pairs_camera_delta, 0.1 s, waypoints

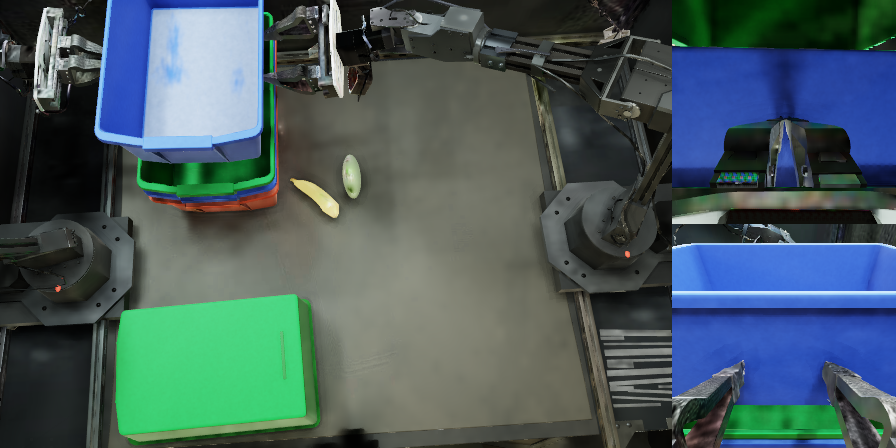R -100 -250 886, -96 12 26, -4 -95 31, 63. L -322 -238 883, 96 1 26, -8 -95 31, 0. Camera 1061, -1 -31 -95

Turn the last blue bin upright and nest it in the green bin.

R: position x=-14 y=+23 z=-10 rotation rx=+0.1 ry=-1.2 rz=-2.6 grip=-1 | L: position x=+14 y=+2 z=-3 rotation rx=-0.6 ry=+3.9 rz=+1.7
